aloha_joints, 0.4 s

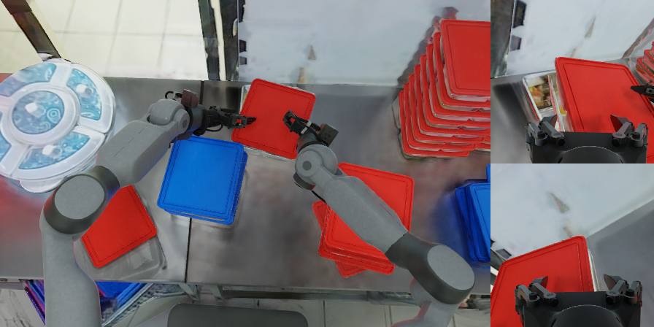R joints 8 53 -51 77 120 -1 45, 770 -156 154, 78 7 -62, -24 -89 -40, 88. L joints -28 -72 93 -44 -122 23 20, 766 16 156, 48 -63 -61, -49 -77 41, 85. Camera 117 -35 1261, 41 3 -91, 7 -100 0
[-0.487, -1.260, 1.626, -0.763, -2.128, 0.398, 0.355, 0.95, 0.132, 0.931, -0.899, 1.341, 2.098, -0.024, 0.785, 0.99]

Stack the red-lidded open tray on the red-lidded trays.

[-0.448, -1.288, 1.652, -0.620, -2.073, 0.472, 0.609, 0.95, 0.125, 0.994, -0.858, 1.227, 2.151, -0.006, 0.755, 0.99]
